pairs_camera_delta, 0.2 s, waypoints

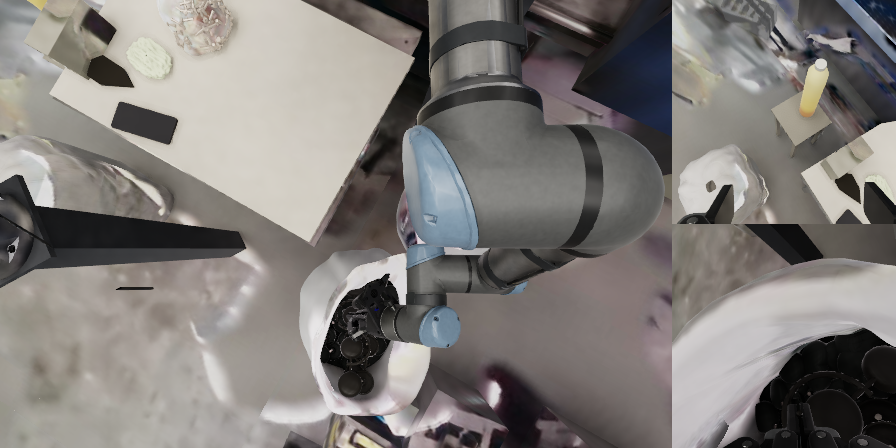R 40 238 923, -50 16 85, 67 -55 50, 5. L -852 -305 254, -13 -36 93, 87 -49 -7, 88. Camera 861, -9 -7 -99

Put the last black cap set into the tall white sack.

R: position x=-6 y=-2 z=+27 rotation rx=+2.6 ry=+1.3 rz=-1.3 grip=-5 | L: grip=+1
